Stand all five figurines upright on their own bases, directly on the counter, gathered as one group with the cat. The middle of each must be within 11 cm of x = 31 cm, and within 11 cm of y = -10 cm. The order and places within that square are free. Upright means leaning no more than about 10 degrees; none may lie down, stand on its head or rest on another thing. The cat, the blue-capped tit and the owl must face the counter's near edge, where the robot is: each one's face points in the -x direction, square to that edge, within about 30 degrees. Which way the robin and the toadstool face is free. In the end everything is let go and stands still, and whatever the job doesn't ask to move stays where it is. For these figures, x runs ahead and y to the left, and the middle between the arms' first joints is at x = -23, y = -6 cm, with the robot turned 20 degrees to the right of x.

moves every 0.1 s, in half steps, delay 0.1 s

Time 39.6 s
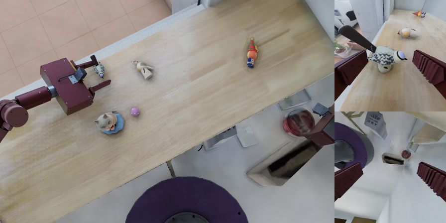C580 R617744287499600499568501573092e682718249 L453755330573546550559494419075e363719208

L458428468486494500500
L486412488478492501500
L509406505469486504500
L526408514467484505500
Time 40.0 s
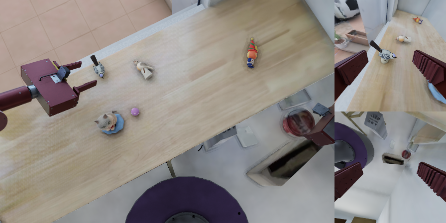C580 R617744287499600499568501573092e682718249 L446739325570554547564481426075e356709207

L532424515463482505500e517460589
L538440518457474506500e532460600
L544456518452470509500
L550470519450466511500
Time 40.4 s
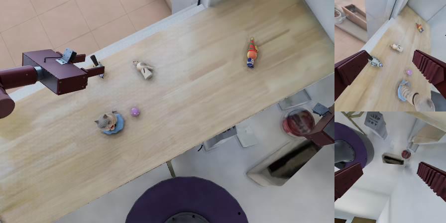C580 R617744287499600499568501573092e682718249 L454725327560570538577461449075e360699227

L553478522448460513500
L553488522449456517500
L556494520453454519500
L558506518456452522500
